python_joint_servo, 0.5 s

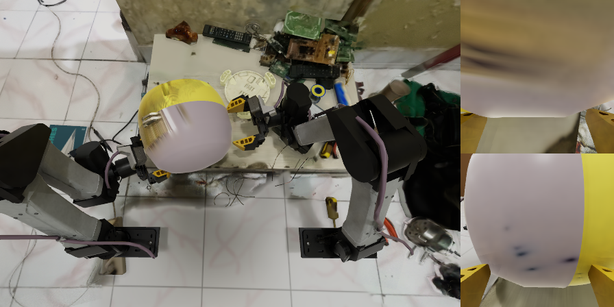R joints 21 130 55 68 -83 -7, 321 -10 104, -24 97 -1, 97 24 1, 94. L joints 12 118 11 70 73 38, 257 204 40, 43 -89 -17, -90 -42 -5, 94. Camera 91 -4 644, 27 0 -96, 0 -100 0
right.servo_j([0.361, 2.269, 0.967, 1.183, -1.444, -0.126])
right.gripper.move(0.094)
left.servo_j([0.212, 2.058, 0.196, 1.227, 1.281, 0.661])
left.gripper.move(0.094)

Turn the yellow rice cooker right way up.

right.servo_j([0.335, 2.256, 0.970, 1.130, -1.494, -0.177])
left.servo_j([0.260, 1.905, 0.195, 0.983, 1.332, 0.808])
